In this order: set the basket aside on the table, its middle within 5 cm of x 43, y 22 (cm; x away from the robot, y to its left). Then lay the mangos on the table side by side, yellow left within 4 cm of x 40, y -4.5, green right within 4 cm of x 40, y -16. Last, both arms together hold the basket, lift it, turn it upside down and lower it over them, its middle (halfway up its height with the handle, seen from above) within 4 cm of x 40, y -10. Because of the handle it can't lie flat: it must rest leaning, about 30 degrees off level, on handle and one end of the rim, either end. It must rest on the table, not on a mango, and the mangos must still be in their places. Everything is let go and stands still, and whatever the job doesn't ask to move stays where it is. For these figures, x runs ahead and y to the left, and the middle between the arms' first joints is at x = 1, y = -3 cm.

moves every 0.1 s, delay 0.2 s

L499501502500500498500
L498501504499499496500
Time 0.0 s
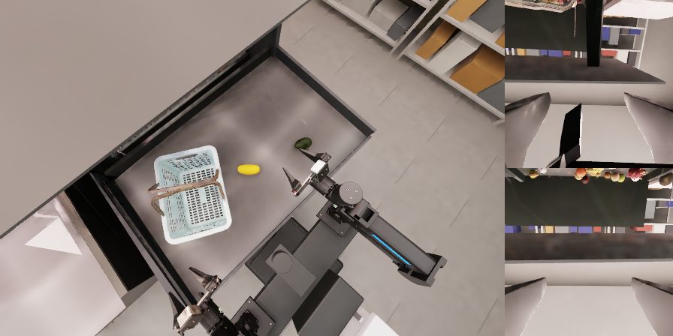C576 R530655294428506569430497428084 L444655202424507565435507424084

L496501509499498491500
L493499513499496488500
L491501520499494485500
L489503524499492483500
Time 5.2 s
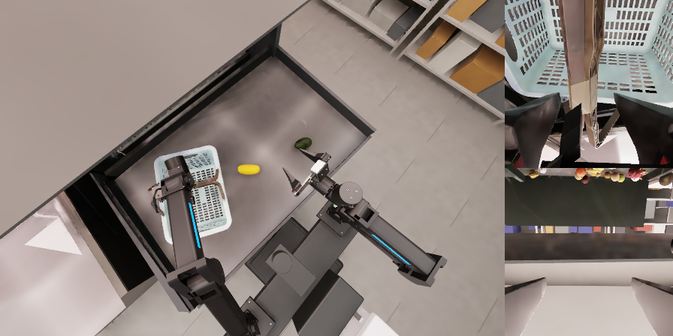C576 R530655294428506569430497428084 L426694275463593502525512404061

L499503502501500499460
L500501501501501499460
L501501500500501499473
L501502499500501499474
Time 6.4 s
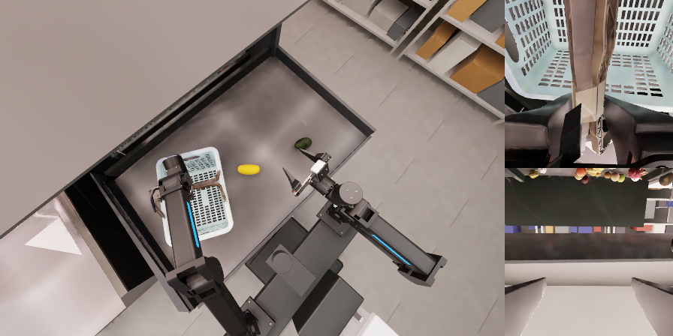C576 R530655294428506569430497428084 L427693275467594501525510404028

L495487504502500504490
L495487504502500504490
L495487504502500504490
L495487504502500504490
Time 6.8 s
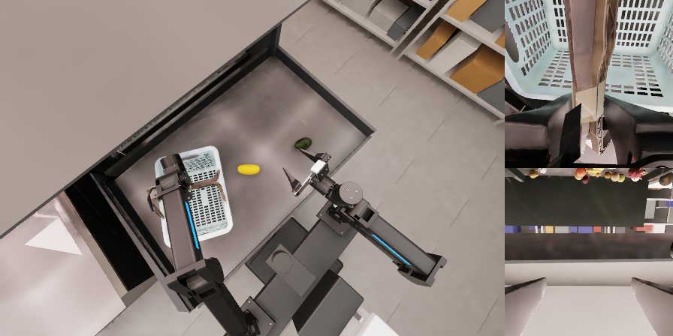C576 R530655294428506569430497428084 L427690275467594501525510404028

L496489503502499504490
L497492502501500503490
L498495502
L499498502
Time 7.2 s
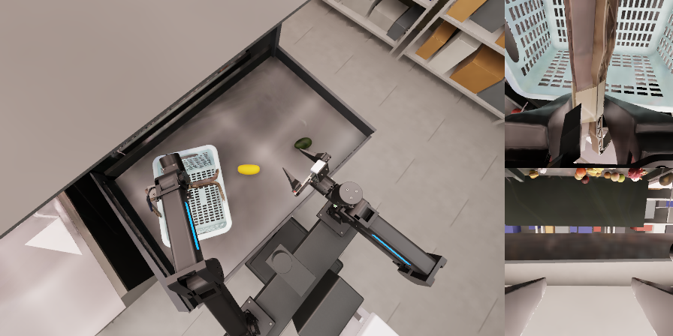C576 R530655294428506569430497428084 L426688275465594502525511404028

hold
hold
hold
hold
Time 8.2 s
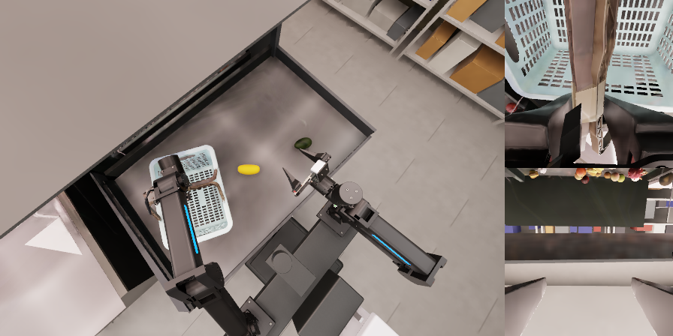C576 R530655294428506569430497428084 L425686271464593500532512406028

L490495461500479500490
L492497461500479500490
L493503462500479500490
L493508463500480499490
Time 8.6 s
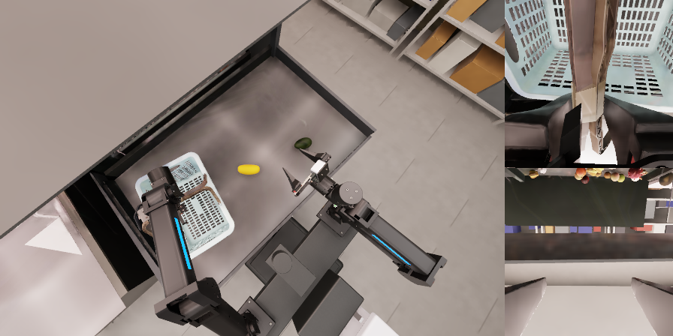C576 R530655294428506569430497428084 L421683258465593492553513416028

L492512464500480499490
L493515464500480499490
L494515466500481500490
L495513471500483500490
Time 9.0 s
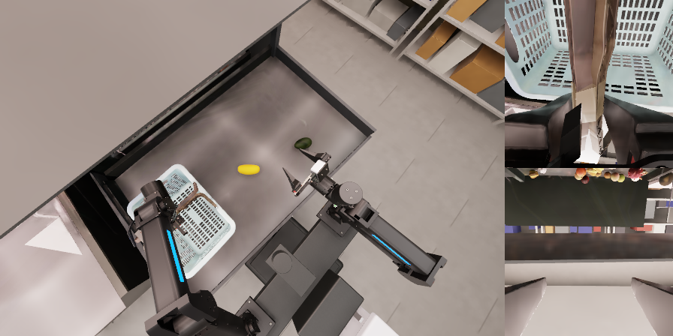C576 R530655294428506569430497428084 L418686245468593484572513432028

L496509477500486500490
L497509482499489500490
L499509485499492499490
L500510486499494499490
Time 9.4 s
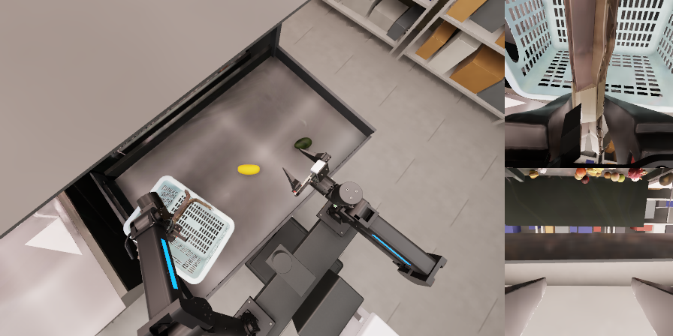C576 R530655294428506569430497428084 L416690235471593479584514447028

L501508488499495499490
L502507492499497499490
L502508495
L501509496
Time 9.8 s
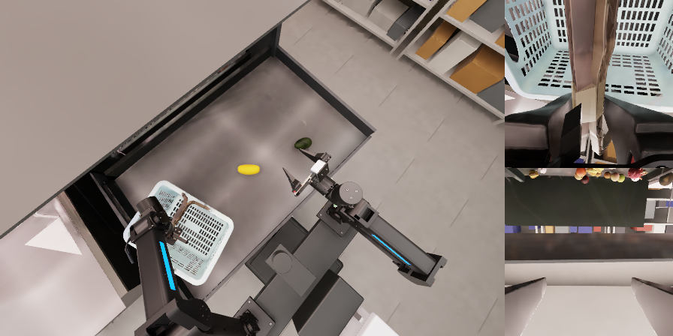C576 R530655294428506569430497428084 L415693232472593477587514452028

L502508495
L502509494
L503510494498498498490
L503508494498498498490
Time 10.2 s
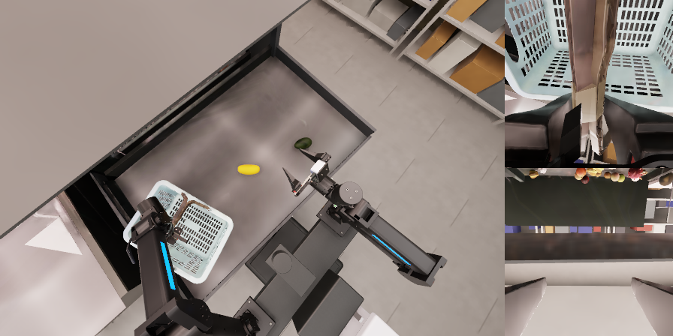C576 R530655294428506569430497428084 L415694232472593478587515453028

L503506495498499498490
L503505495
L503505494
L503505495
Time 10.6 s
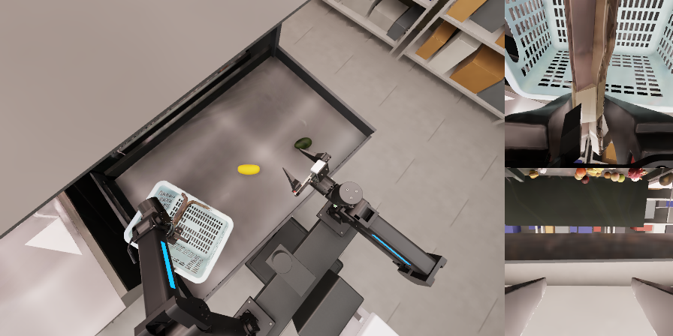C576 R530655294428506569430497428084 L415695232472593478587515453028

L503505494498499498490
L503504495
L503502496
L502501498
hold
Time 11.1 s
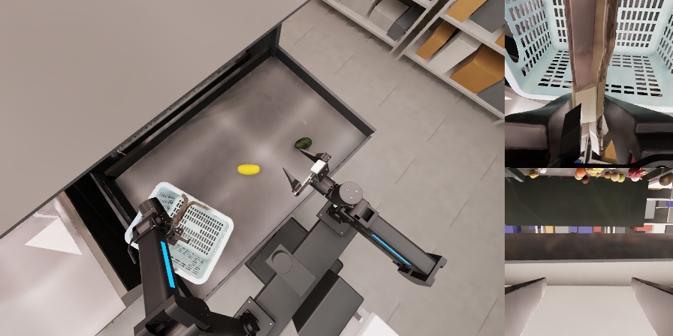C576 R530655294428506569430497428084 L415696231473593476587514454028

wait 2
L501500500500500499532
L501501500500500499532
L501501500500500500525
L501502501500500500506
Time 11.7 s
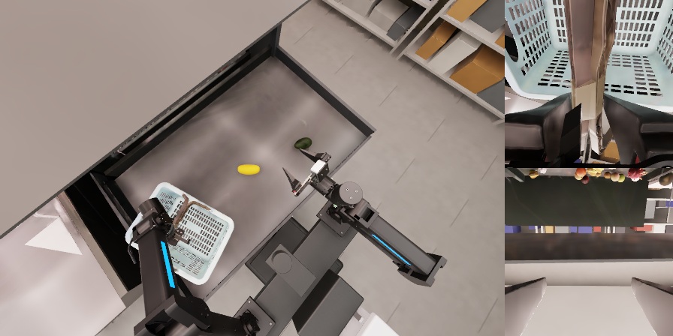C576 R530655294428506569430497428084 L416696231473593476588513454042

L501501501
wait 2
R498503500499499498500 L500494501
R497506501498499496500 L500486501
R493513501496497492500 L500473499501499499500
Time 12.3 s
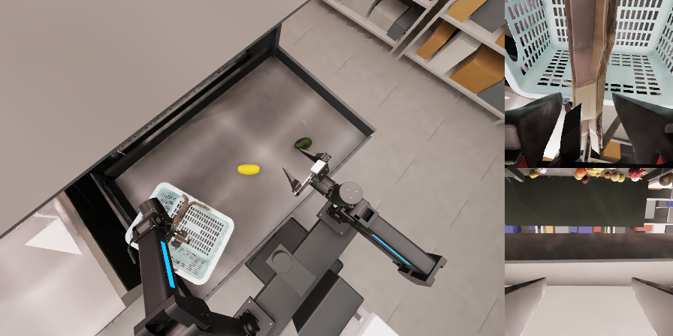C576 R530655294428506569430497428084 L416696231473593475588513454057

R489516502496496489500 L501464496502498498500
R492509501498496493500 L502474496501498497500
R490511502497496491500 L502485489503495494500
R486520502494494487500 L503490484506492490500
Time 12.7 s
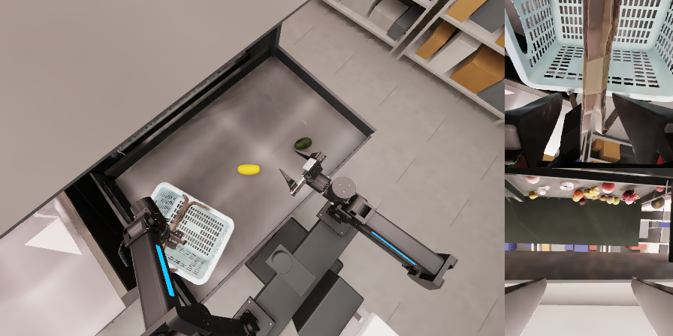C576 R528662294428519566432500426084 L415686231473594477588514455057

R483528503493492483500 L502490480509488488500
R483527503493491484500 L503493479510486487500
R482527504493491484500 L504495480510486486500
R482529505493491484500 L505496480510486486500
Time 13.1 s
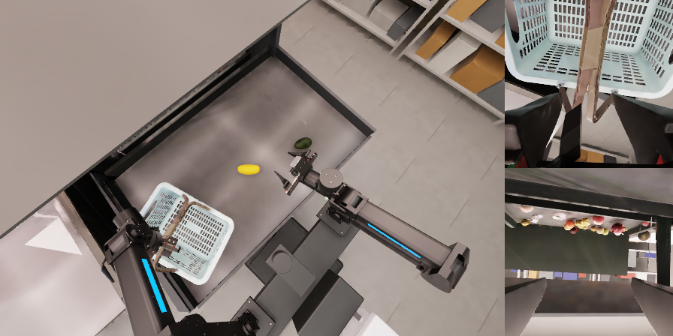C576 R524672295429540558438504421084 L415682225486597482594507467057

R482530506494492484500 L505496481511486486500
R483530506494491485500 L505495481511486486500
R483530506494491485500 L505496481511485486500
R484531505494491486500 L505496482511485486500
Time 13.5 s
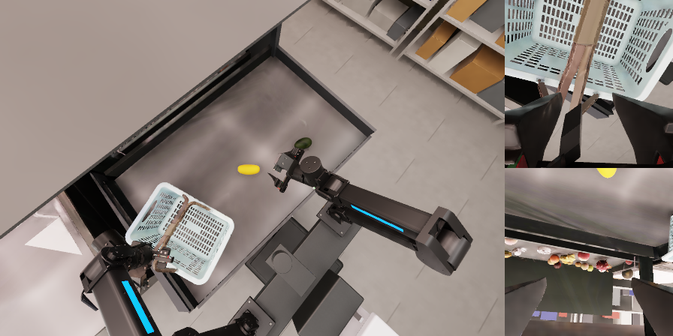C576 R519684296435562545448507415084 L415681217505600493599494485057

R485533505493491486500 L504497482511486486500
R486535504493491486500 L503497482511486486500
R486535503493491486500 L503498482511486485500
R487536502493491487500 L503500482511486485500
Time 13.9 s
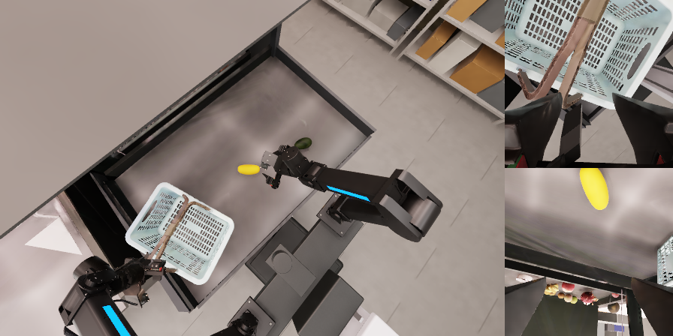C576 R514696299445577532458507409084 L415680209520598509598479503057

R488537502493492487500 L502502482511486485500
R488537502493492487500 L500502483511486486500
R488536502493492487500 L499504484511486485500
R490537502493492487500 L498505484512486485500
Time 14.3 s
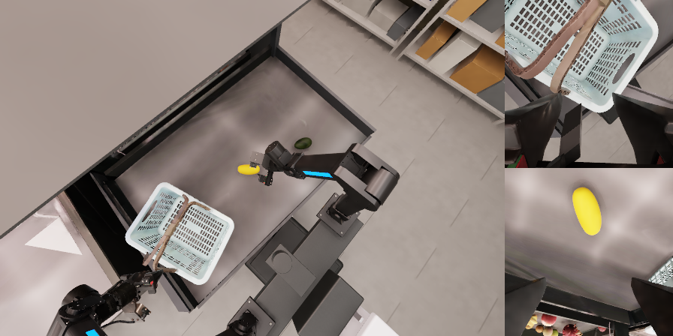C576 R509709301456588519468505405084 L414681201533591525591462518057

R491538502493492487500 L497506485512486486500
R491538502494492487500 L495507485512486486500
R491538501494492487500 L494510487511486486496
R492538501493492487500 L494512487511485486500
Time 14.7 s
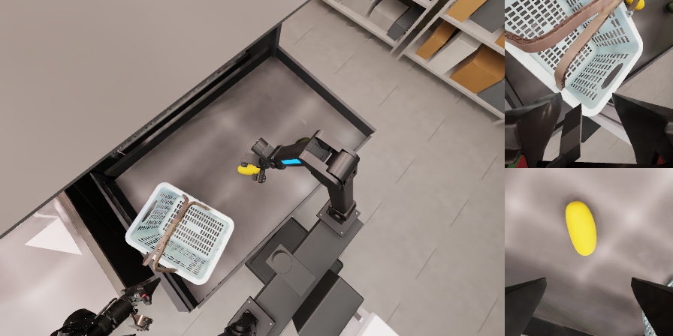C576 R504722304468594508478501403084 L412684193541580543579445528057

R494538500493492487500 L493515490511484487500
R495539499493492487500 L492517491512484487500
R497536498494493487500 L491520494512484487500
R499532497494493488500 L491522495511483487500
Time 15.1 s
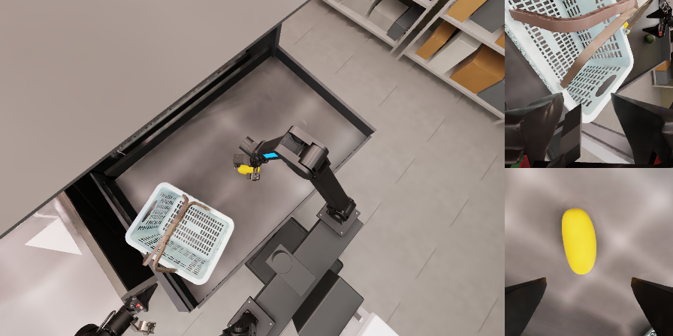C576 R499735306481598499486496401084 L409691188543567560563430534054

R501523496495495491500 L491524498511482487500
R503517495496496494500 L490526500510481488500
R505510495497498496500 L490527503510482489500
R505506496498499497500 L492525504509484490500
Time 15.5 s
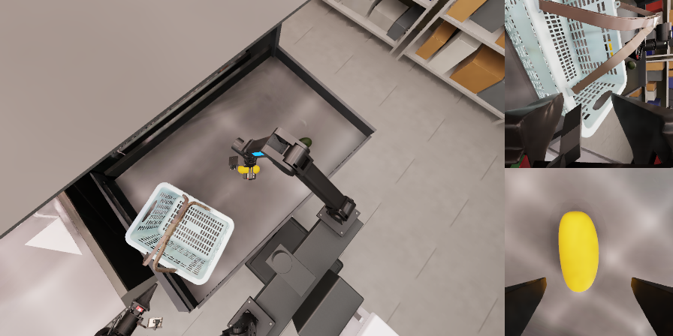C576 R496744307492599493493493401084 L406701185538553576544418536054

R505504496498499498500 L494518504507487491500
R504504496 L495513504506489492500
R504504496 L496511504506490493500
R504504495 L497511503505491494500
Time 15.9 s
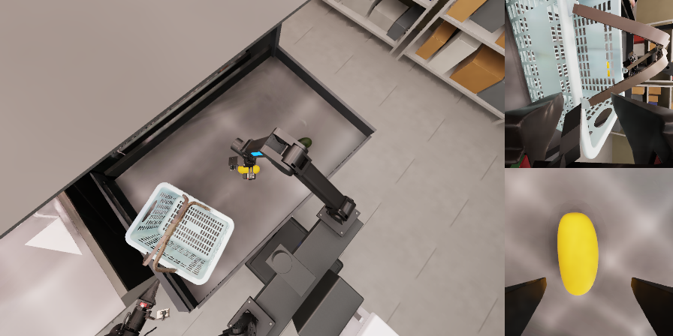C576 R496745307493599492493492401084 L404711186529543585530411535054

R503503496 L497508503505492494500
R502502498 L498506503504493495500
R501501499 L498504502504494495500
L498503502504494496500
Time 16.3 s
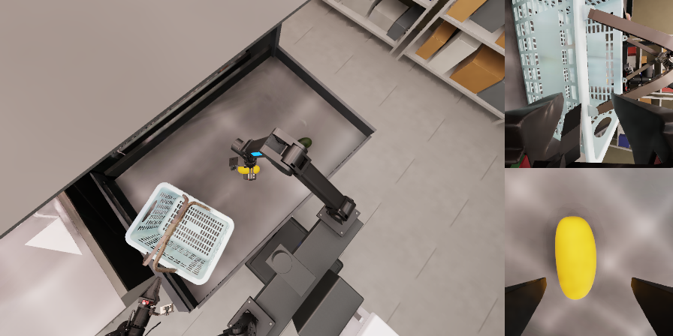C576 R497746307494599491494491401084 L404716187524539589523409533054

L499504502504494495500
L499505502504494495500
L499503502503495495500
L499500502503496497500
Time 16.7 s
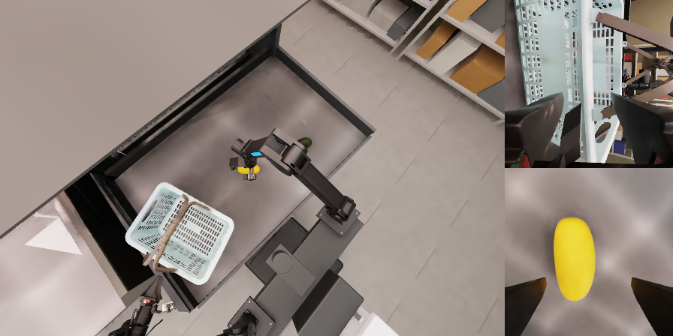C576 R497746306494599491494491401084 L403718188521536591519407532054

L499497501502497497500
L500497501502497497500
L500497501502498497500
L500497501502498498500
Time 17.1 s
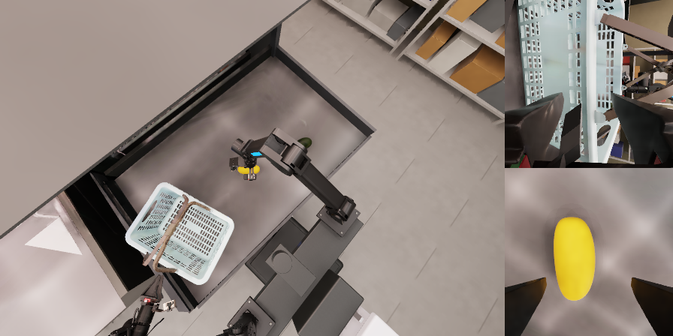C576 R497746306494599491494490401084 L403719188520535592517407532054

L500497501502498498500
hold
hold
hold
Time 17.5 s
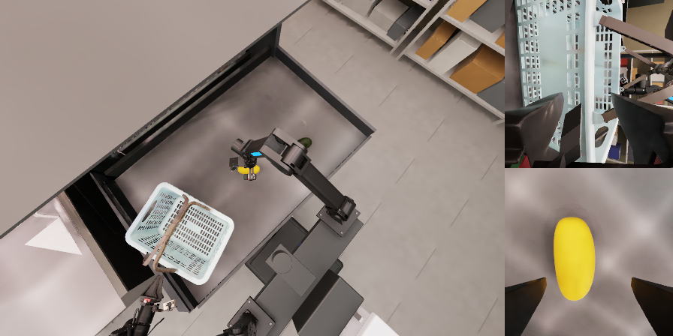C576 R497746306494599491494490401084 L403719188519533592516406531054

hold
hold
R500504505
R500507510
R500515511
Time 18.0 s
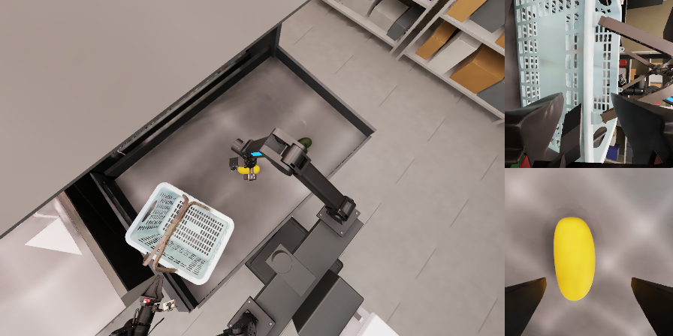C576 R497746307494599491494490401084 L403719188519533593515406530054

R500521511
R500527504
R499529500
R498527499
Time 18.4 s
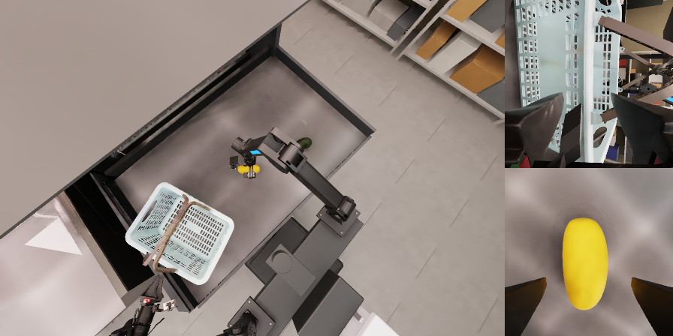C576 R497753310495599490494490401084 L403719188519533593515406530054

R497525499
R496518500
R497513500
R498506501501501500460
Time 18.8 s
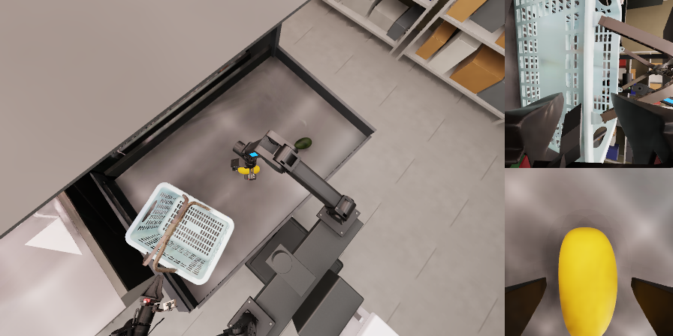C576 R497763309495599490495490401084 L403719188519533593515406530054

R498502501501501500460
R499500501501501500468
R500500501501501500484
R500500501501501500485
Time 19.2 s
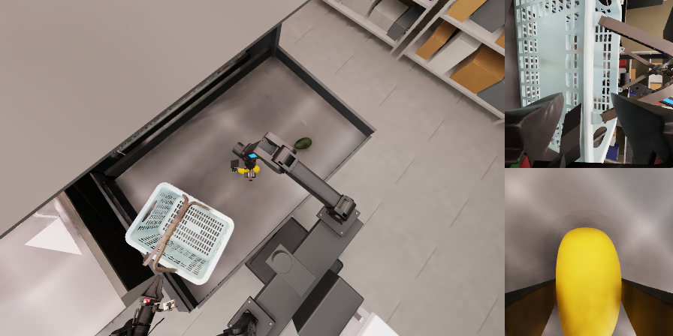C576 R497765309495599490495490401055 L403719188519533593515406530054

R500500501501501500485
R501495501
R501489501
R499479501
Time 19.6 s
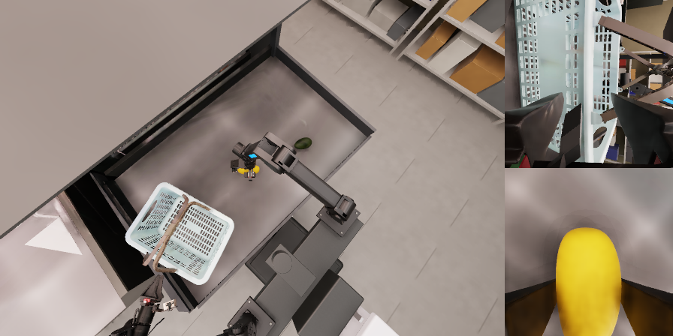C576 R496765309495599490494490401054 L403719188519533593515406530054

R498472501
R499474501
R501481500
R502490499
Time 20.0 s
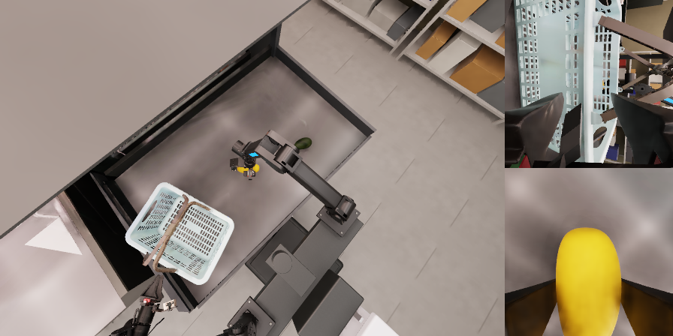C576 R496758310494599492494491401054 L403719188519533593515406530054

R502496499
R501498500
R500498500
R500498500
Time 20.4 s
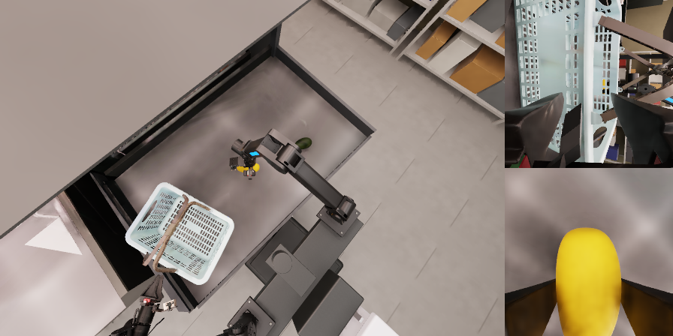C576 R496755309494599491494491401054 L403719188519533593515406530054

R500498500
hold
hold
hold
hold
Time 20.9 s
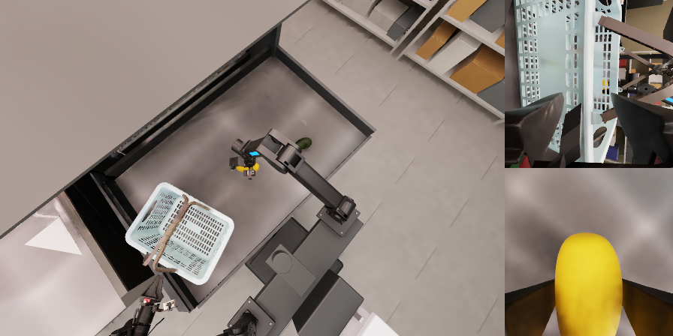C576 R496754309495599491494491401048 L403719188519533593515406530054

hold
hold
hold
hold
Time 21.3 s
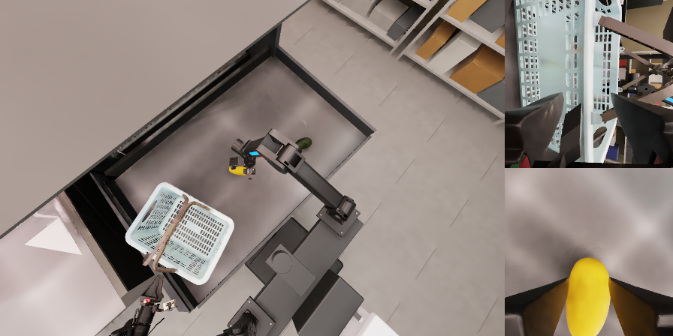C576 R496754309495599491494491401039 L403719188519533593515406530054

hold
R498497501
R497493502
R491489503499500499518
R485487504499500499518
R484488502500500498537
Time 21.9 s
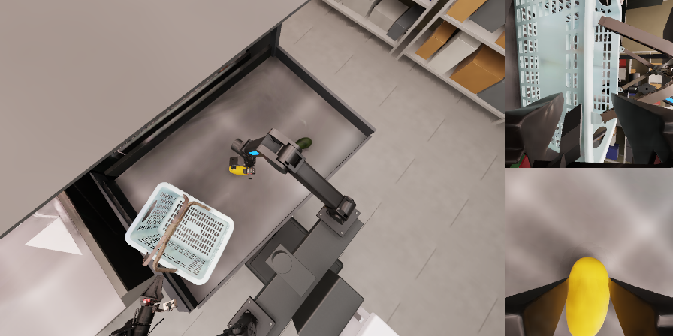C576 R496753310495599491494491401042 L403719188519533593515406530054

R487491499499501496528
R492493498500501495516
R497494498500501496500
R501498498500500497500
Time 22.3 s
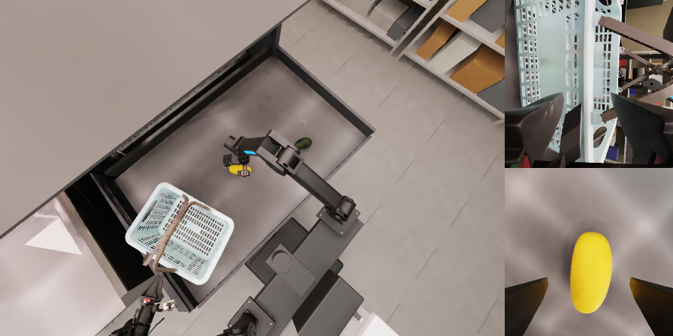C576 R489748311497600491494491401082 L403719188519533593515406530054

hold
hold
hold
hold
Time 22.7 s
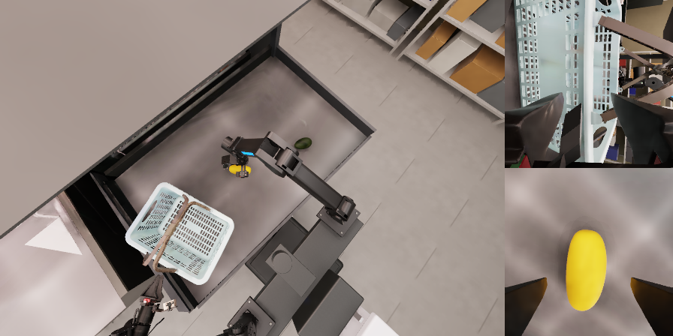C576 R488746310499600490494490401083 L403719188519533593515406530054

hold
hold
hold
hold
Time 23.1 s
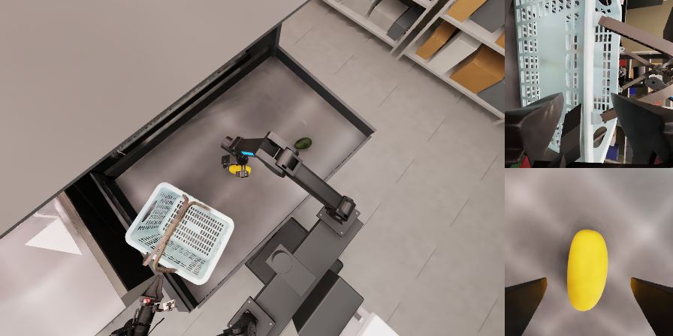C576 R488747310500600491494491401083 L403719188519533593515406530054

hold
R497507500
R495513500500501500500
R492525498500502500500
R489531498500503500500
R490533497
R492531497
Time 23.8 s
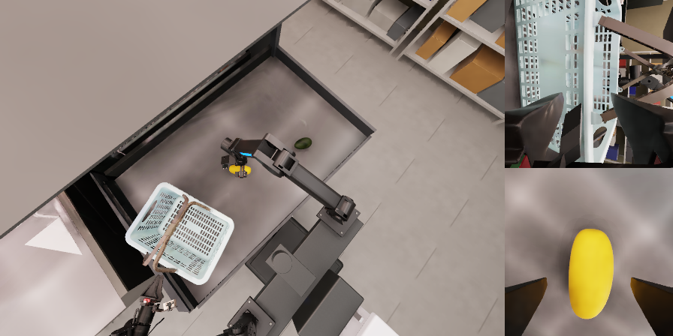C576 R487753310500600491492491401083 L403719188519533593515406530054

R495523498
R497516499
R497507500500501501460
R498502501500501501460
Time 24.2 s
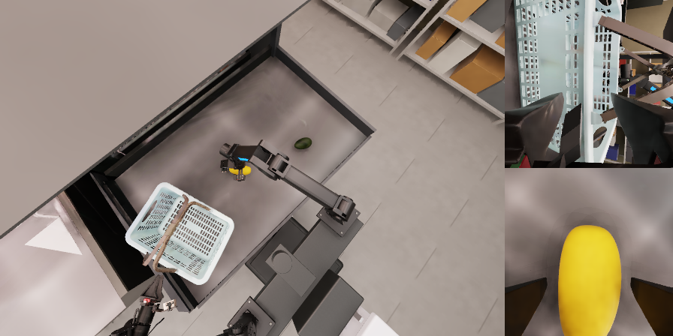C576 R484764309501600491491491401083 L403719188519533593515406530054

R498500501500500501469
R499500500500500501484
R499500500500500501485
R499500500500500501485
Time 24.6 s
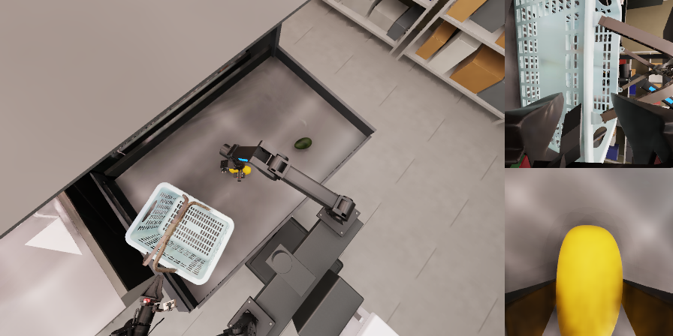C576 R484765309500600491491491401054 L403719188519533593515406530054

hold
R499494500
R499488500
R499478500
R498471501
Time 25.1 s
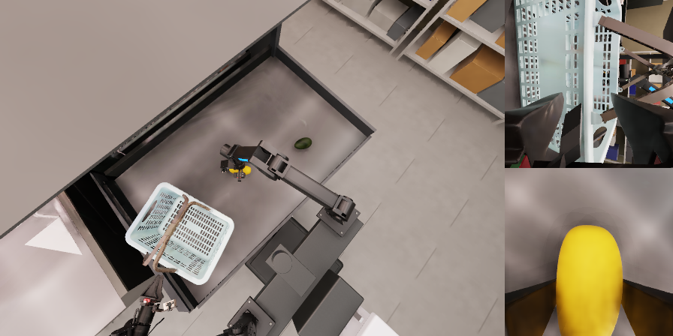C576 R484765309500600491491491401054 L403719188519533593515406530054

R499474500
R500480500
R501490499
R502496498
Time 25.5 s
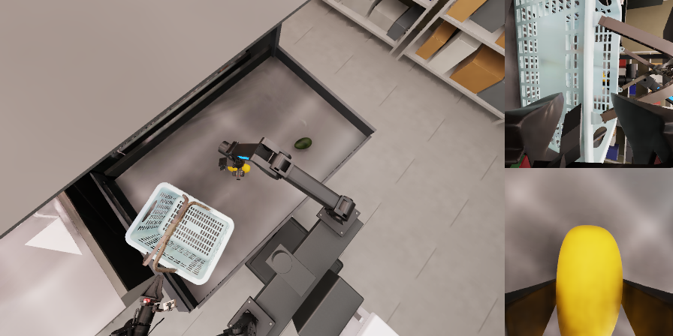C576 R483756309499600492491492401054 L403719188519533593515406530054

R501498499
R500498499
R500497500
R499497500
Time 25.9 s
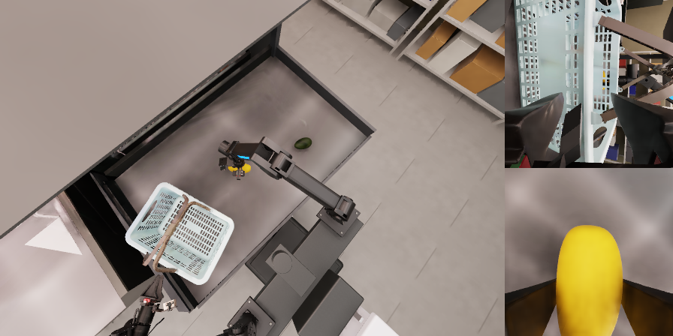C576 R484755309499600491490491401054 L403719188519533593515406530054

R499498500
hold
hold
hold
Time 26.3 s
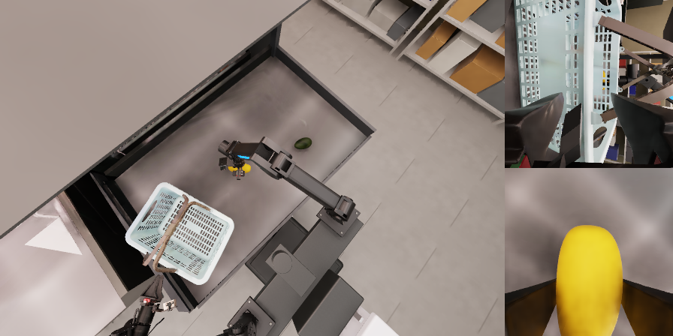C576 R484755309500600491490491401054 L403719188519533593515406530054

R498499496500503500490
R497500492500506500490
R494501484500512500490
R491502476500517500490
R488502471500521500490
